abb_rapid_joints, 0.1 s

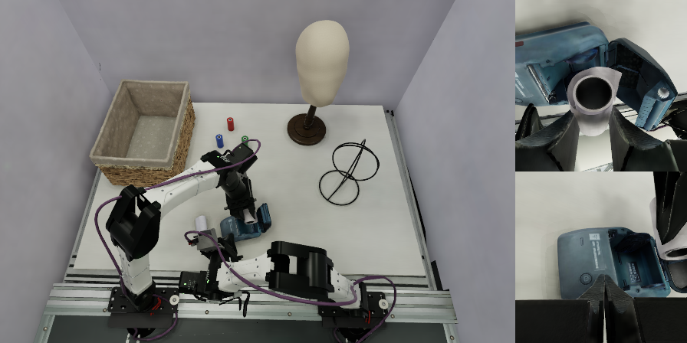R joints 86 124 76 -35 79 55, 184 60 58, 98 -3 -20, 6 -89 45, 0. L joints -41 109 86 -56 14 -53, 240 4 92, -1 -30 -95, 18 -94 29, 26. Camera -134 -28 991, 51 1 -86, 2 -100 0
T_ROB_R: MoveAbsJ [85.9,123.9,76.0,-35.2,78.8,55.5], vmax, fine, tool0;
T_ROB_R: g_MoveTo 0.0;
T_ROB_L: MoveAbsJ [-41.1,108.7,86.3,-56.3,14.2,-52.8], vmax, fine, tool0;
T_ROB_L: g_MoveTo 25.8;

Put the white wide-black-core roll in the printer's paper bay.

T_ROB_R: MoveAbsJ [85.5,125.5,75.1,-34.5,73.0,55.9], vmax, fine, tool0;
T_ROB_L: MoveAbsJ [-41.6,109.5,83.7,-56.0,15.0,-54.5], vmax, fine, tool0;
T_ROB_L: g_MoveTo 9.0;
